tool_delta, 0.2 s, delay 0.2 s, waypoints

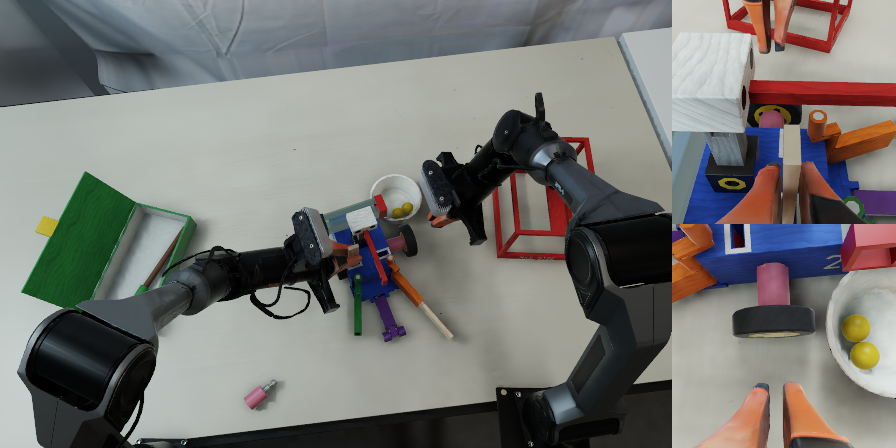R 141 787 337, -41 90 -16, -24 7 97, 0. L -3 768 267, 82 48 30, 34 0 -94, 6. Camera 867, -3 92 39, 100 4 0

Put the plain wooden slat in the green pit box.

R500500500500501501500 L526501485500500500494
